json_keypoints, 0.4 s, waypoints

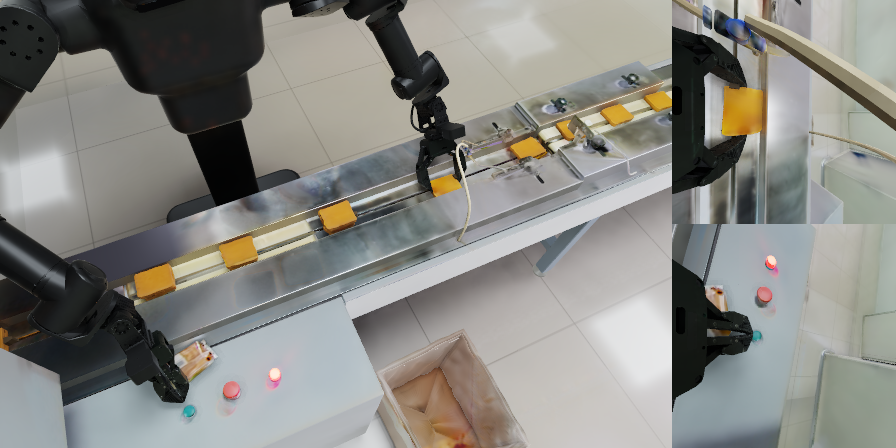R 436 -274 49, 52 10 -85, 18 -98 -1, 0. L 159 569 3, 64 1 -77, 1 -100 -1, 87. Camera 748 -39 1087, -48 21 -85, 40 92 0
{"right": {"points": [373.5, -285.7, 150.8, 434.4, -264.1, 49.3, 438.0, -283.8, 49.1]}, "left": {"points": [82.0, 568.1, 95.1, 159.3, 515.2, 2.8, 158.7, 622.7, 3.3]}}

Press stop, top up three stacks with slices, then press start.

{"right": {"points": [373.5, -286.0, 151.0, 434.6, -264.3, 49.4, 438.1, -284.0, 49.3]}, "left": {"points": [77.4, 558.2, 105.5, 154.7, 507.1, 13.1, 154.0, 611.5, 13.8]}}
